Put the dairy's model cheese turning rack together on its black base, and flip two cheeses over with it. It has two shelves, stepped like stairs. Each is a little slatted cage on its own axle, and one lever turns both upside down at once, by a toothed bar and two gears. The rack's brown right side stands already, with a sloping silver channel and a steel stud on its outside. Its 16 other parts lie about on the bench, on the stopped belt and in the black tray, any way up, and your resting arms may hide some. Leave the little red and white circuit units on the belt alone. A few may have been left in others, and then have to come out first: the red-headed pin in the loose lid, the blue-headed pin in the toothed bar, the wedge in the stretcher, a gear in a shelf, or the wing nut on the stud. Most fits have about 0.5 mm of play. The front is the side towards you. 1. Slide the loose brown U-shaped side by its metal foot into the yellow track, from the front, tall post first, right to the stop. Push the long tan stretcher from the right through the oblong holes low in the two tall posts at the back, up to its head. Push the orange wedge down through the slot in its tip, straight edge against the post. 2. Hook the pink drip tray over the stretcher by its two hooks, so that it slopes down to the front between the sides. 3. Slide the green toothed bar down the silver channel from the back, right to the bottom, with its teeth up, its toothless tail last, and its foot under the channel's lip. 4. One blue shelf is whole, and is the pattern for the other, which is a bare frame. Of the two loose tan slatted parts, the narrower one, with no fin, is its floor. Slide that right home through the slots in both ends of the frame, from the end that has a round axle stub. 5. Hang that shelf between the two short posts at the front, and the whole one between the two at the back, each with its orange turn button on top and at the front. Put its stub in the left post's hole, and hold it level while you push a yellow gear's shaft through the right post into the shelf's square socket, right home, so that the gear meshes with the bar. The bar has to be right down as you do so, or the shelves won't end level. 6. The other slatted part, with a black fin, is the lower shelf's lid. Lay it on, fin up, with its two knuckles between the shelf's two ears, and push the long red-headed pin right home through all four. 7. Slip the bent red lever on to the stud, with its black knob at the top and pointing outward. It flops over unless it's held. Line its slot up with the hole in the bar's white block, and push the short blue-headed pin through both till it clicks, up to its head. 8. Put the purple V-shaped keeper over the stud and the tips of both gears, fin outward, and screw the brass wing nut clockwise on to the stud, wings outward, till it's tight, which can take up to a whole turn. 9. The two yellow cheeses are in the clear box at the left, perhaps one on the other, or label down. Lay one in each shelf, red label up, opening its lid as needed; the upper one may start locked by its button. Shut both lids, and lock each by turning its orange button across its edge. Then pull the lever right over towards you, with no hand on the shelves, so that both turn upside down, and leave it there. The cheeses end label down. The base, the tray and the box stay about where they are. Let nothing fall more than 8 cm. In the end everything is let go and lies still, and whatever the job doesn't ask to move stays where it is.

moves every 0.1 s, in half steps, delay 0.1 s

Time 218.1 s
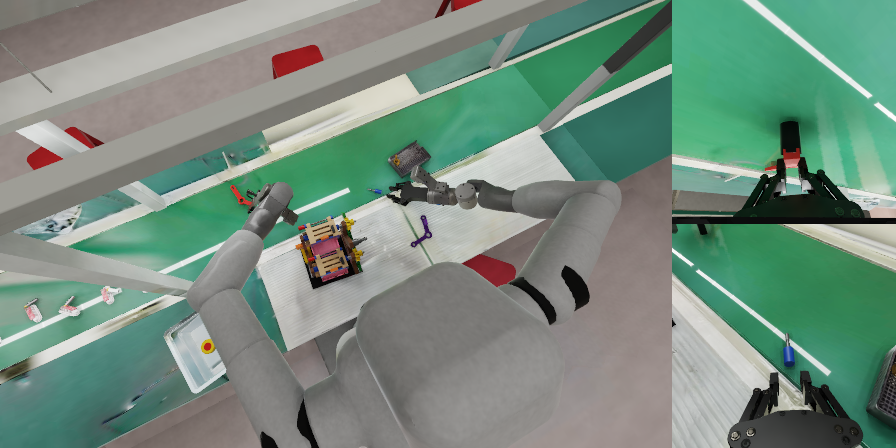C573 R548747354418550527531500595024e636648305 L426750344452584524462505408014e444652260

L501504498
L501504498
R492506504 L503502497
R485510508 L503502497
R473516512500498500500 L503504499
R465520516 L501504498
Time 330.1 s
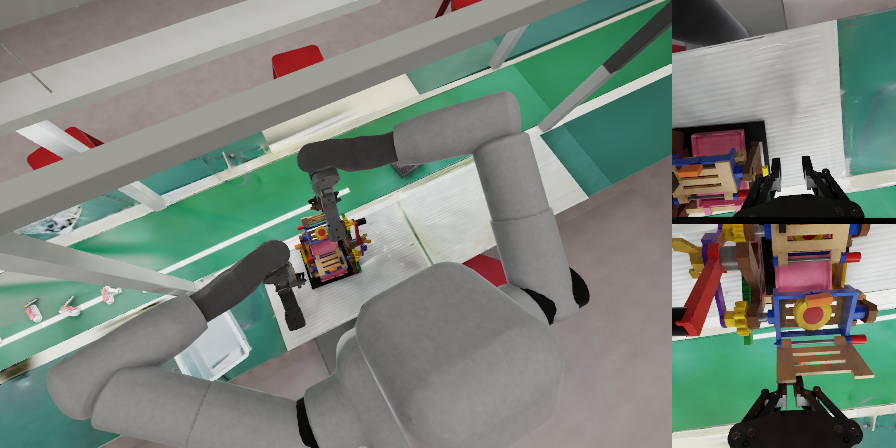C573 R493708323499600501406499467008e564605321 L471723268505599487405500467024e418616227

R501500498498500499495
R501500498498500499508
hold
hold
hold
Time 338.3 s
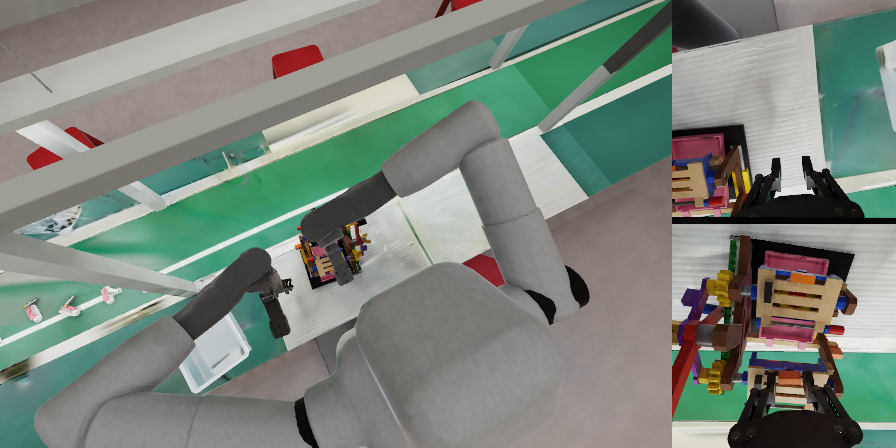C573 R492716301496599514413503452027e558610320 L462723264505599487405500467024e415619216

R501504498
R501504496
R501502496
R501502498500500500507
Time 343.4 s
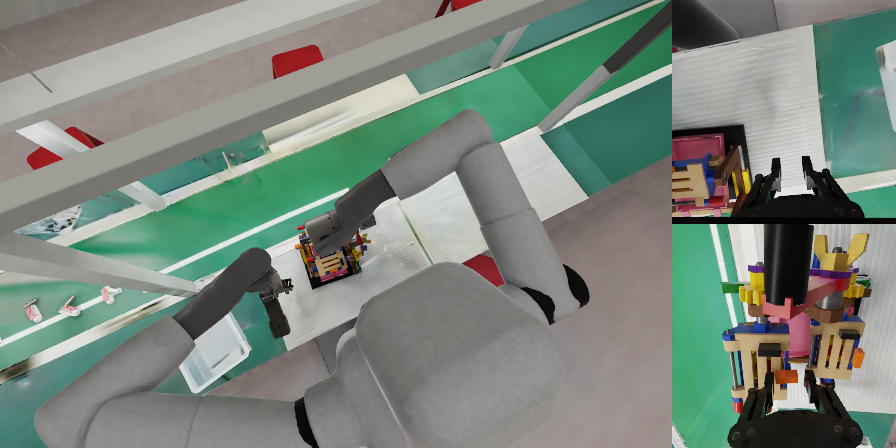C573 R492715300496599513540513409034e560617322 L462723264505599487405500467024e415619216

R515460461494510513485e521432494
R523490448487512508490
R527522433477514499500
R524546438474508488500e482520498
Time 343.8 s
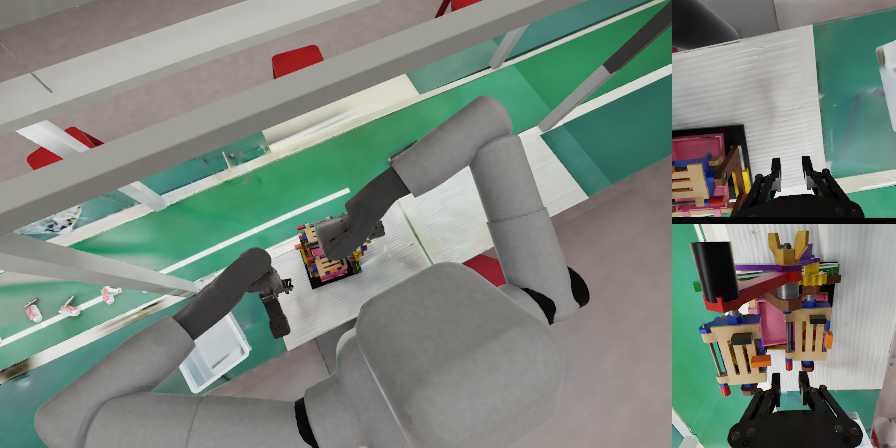C573 R496710291491600505532507405020e562609321 L462723264505599487405500467024e415619216

R516556455475500480500e466530494
R508546475483498482500
R507532485488498486500
R505516491494500492500e483502493
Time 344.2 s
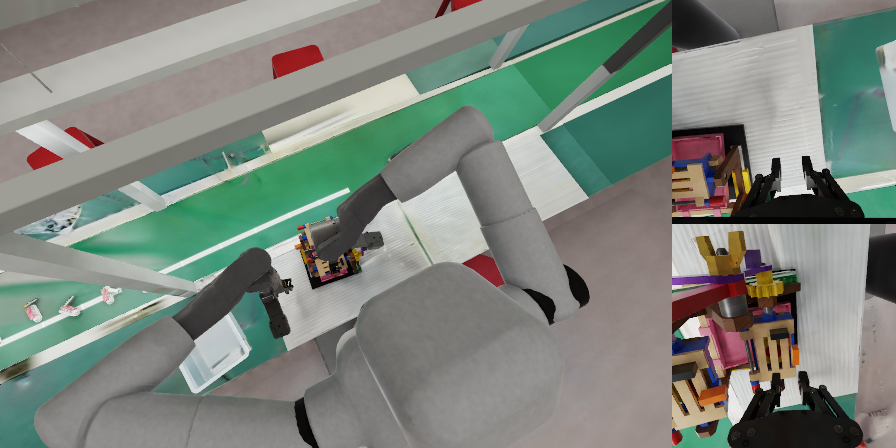C573 R498719282502599490531489405020e557614320 L462723264505599487405500467024e415619216

R504506495e490490493
hold
hold
hold
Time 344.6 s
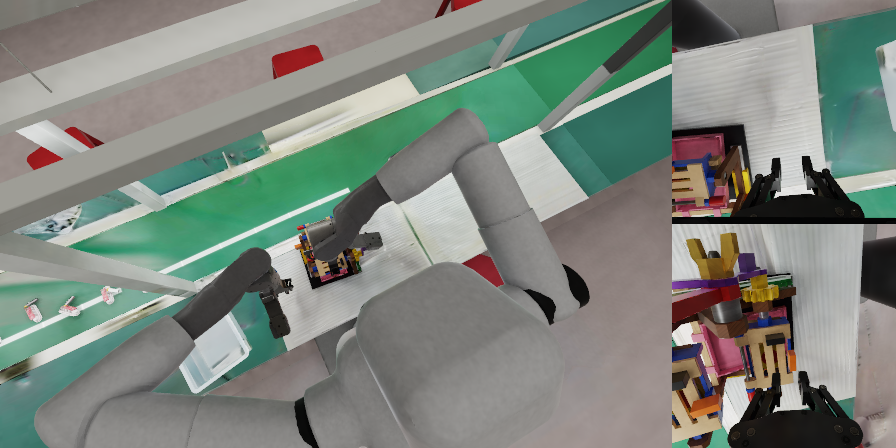C573 R499721282505599488530487405020e556614319 L462723264505599487405500467024e415619216

hold
R499504497501498503500
R501506498503498503500
R504516495513498504500
R503522490519498506500e472486483
R506528489513496504500e475500486
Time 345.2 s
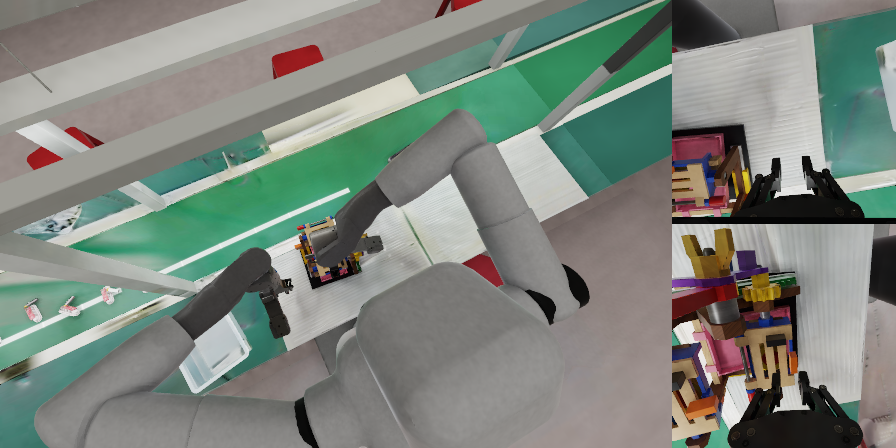C573 R499723281502600494531494405020e554614319 L462723264505599487405500467024e415619216

R505534497510498503500
R503528499
R504518495
R501508498500500500488e505522506
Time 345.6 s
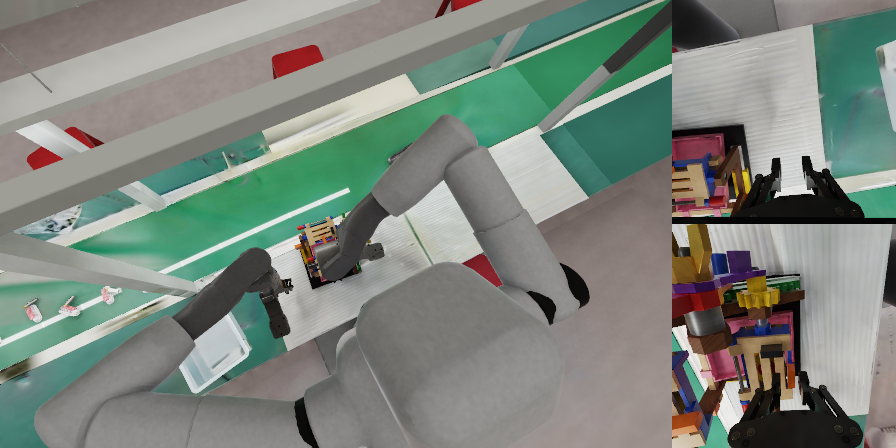C573 R500728280500600500532500405020e551615317 L462723264505599487405500467024e415619216

R500504500500500500488e505518506
R501502498498500499494
hold
hold
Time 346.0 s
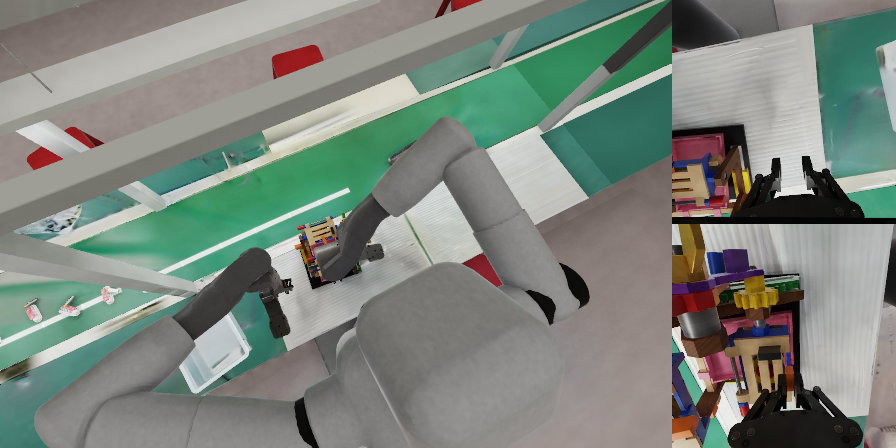C573 R499729280500600500532500405008e551617318 L462723264505599487405500467024e415619216

hold
hold
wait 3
R499500502500518500500
R499500502500536500500
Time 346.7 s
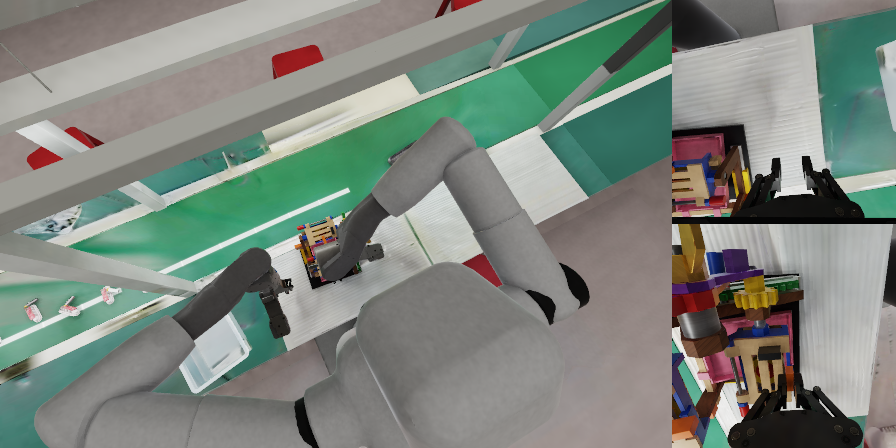C573 R499729280500600500529500404008e551617318 L462723264505599487405500467024e415619216

R499500502502554501500
R499500502502566501500e515530511
R499500502502568501500e524544518
R501502498500572500500
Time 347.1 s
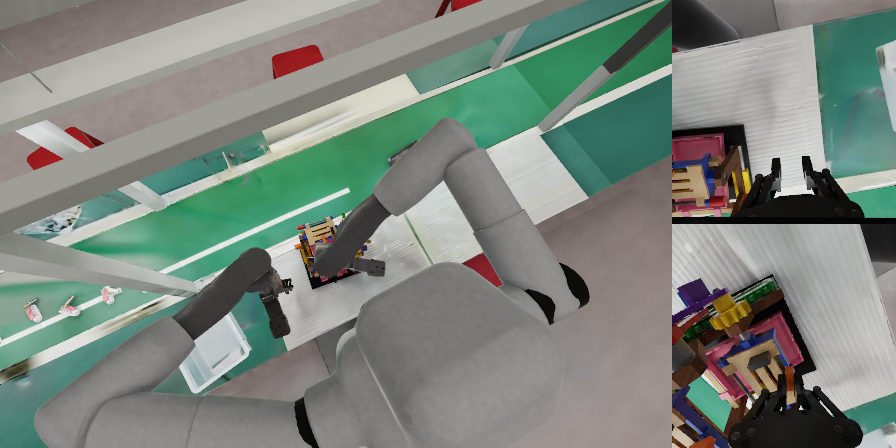C573 R499729280500600500488500401008e553620319 L462723264505599487405500467024e415619216

R500502500500572500500
R500500500500570500500e520534510
R500500500500568500500e522536511
R500500500499570502500
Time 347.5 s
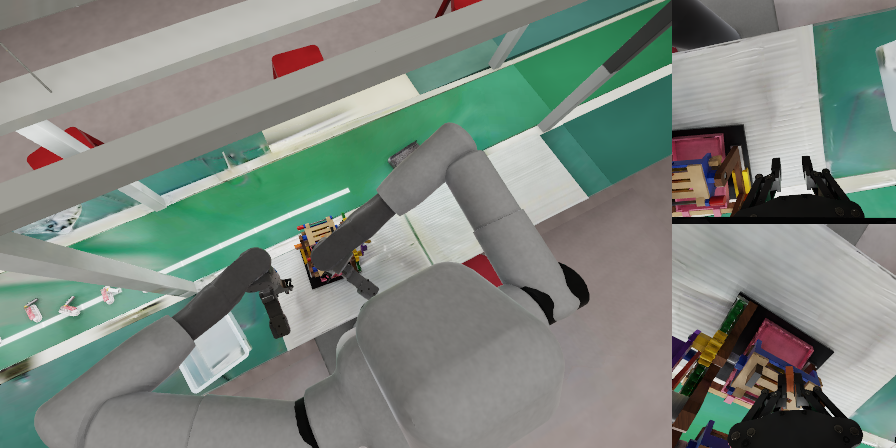C573 R499729280501600500439501421008e556626321 L462723264505599487405500467024e415619216

R500500500499570502500
R501500498500570500500
R501500498500556500500
R501500498500540500500e498494499
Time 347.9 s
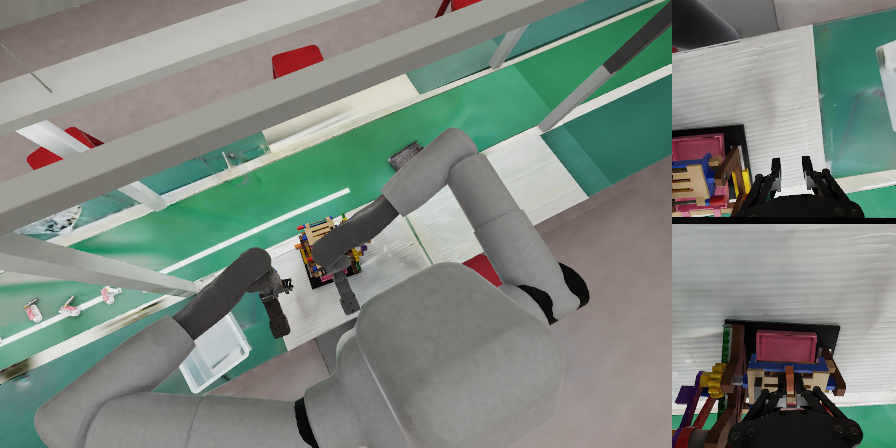C573 R499729280500600500408500460008e559631322 L462723264505599487405500467024e415619216

R501500498500520500512e494486498
R499498502502502501512
R500498500500500500508
hold
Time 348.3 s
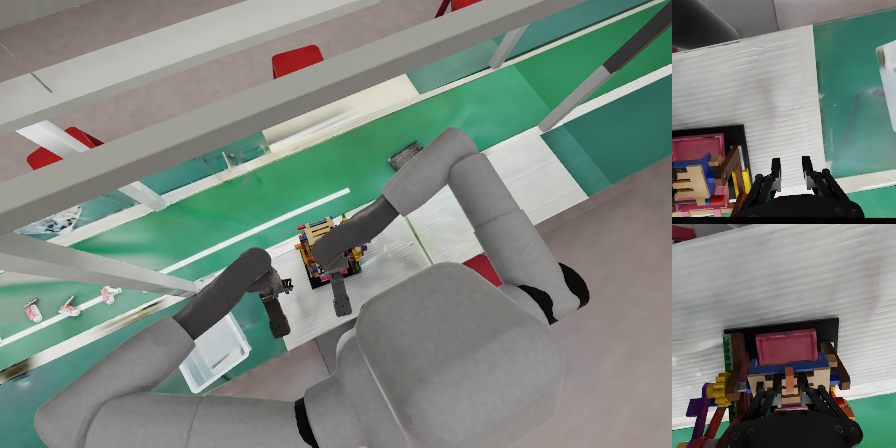C573 R499729280500600500404500473018e559630322 L462723264505599487405500467024e415619216

hold
hold
hold
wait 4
R501480498 L502502501501490496484
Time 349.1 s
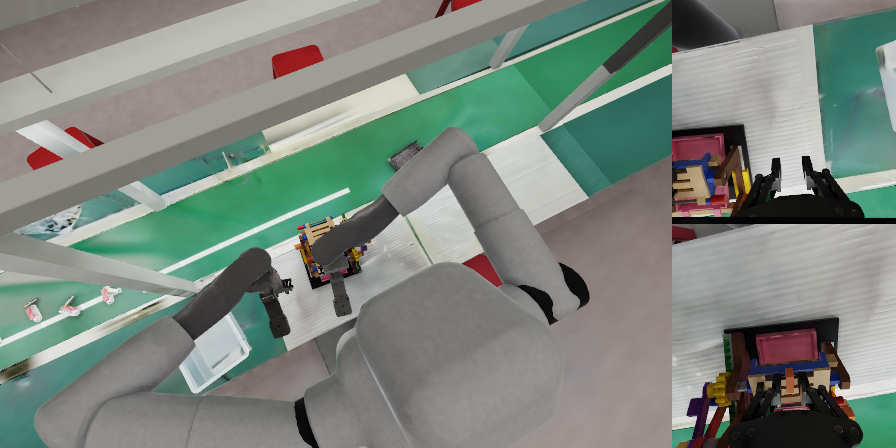C573 R499729280500600500404500473019e559630322 L462723264505599487405500467024e415620215

R503460499 L506506502502482492484
R509452511490510505511 L512510502504468489491
R516454522480522510511e574470525 L516514503502458486500
R530458530471532518507e623480530 L518518503503450482500
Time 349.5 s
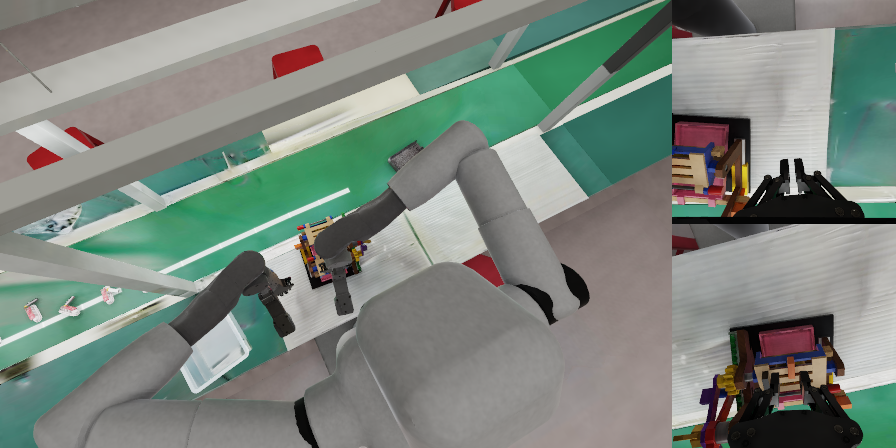C573 R501722280498600494403496478025e566627324 L464725265513599491413507452007e415622211

R543458537468536523500 L520520504504444480500e496538446
R557460533462538528500 L519520500500444479500e498538445
R561462526461536530500 L523520501501444477500
R564462524463538530500 L520520504500444479500
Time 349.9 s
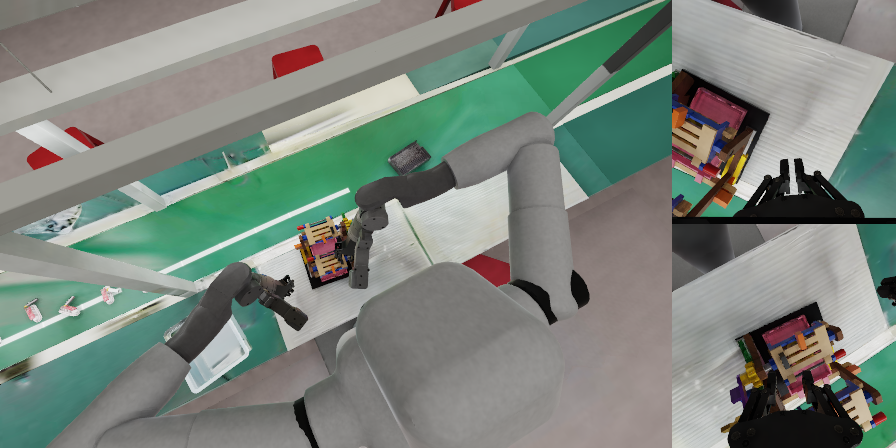C573 R509713287475593473403476506029e598626326 L468728266529596501441519422007e414627202

R564462524464540528500 L520520502498444479500
R564464524462540526500 L521522500495446475500
R561466527462542526500e633512403 L519522500493446475500
R557472533461542523500e605508407 L513526504493446477500
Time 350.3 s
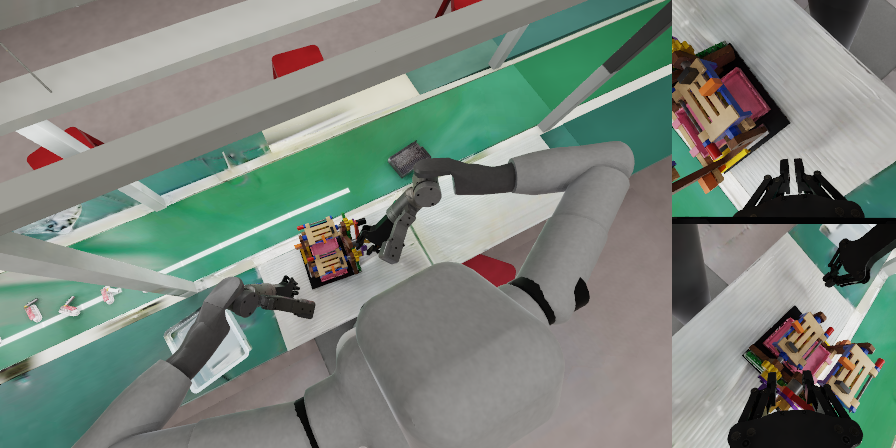C573 R521704292447575461416462540029e631629313 L473732267542589515481525405007e415630195

R552476535460542521500 L514526502491448474500
R541484544459542517500 L512526502488448473500e505522483
R535488549457540516500 L511528504485448474500e504522487
R519494552456538513500 L513528506486450472500
